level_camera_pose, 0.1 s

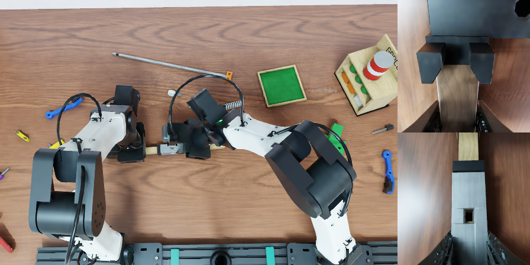R -83 885 266, -64 77 -6, -8 1 100, 24. L -203 887 258, -1 100 -1, -7 1 100, 22. Camera 905, -3 94 33, 100 4 0
R479721317436577494492501600024 L449722315499600499493501600022

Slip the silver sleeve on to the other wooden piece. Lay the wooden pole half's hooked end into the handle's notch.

R478721317436577494492501600022 L450722314500600499493501600000
